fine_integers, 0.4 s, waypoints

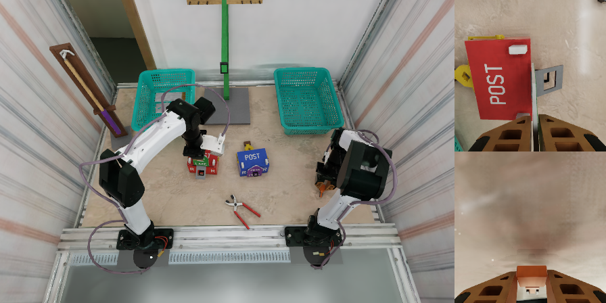R 183 -372 29, -36 12 -93, -33 -95 1, 19. L 261 101 162, -3 -9 -100, -99 12 2, 3. Camera -172 -3 950, 49 0 -87, -1 -100 -1
18332,-37249,2851,-29879,5027,5811,1890,26066,10087,16211,20314,-22872,740,273

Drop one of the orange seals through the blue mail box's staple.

17603,-32911,5679,-32512,3213,4036,1267,27111,9854,15656,20295,-23032,1210,0
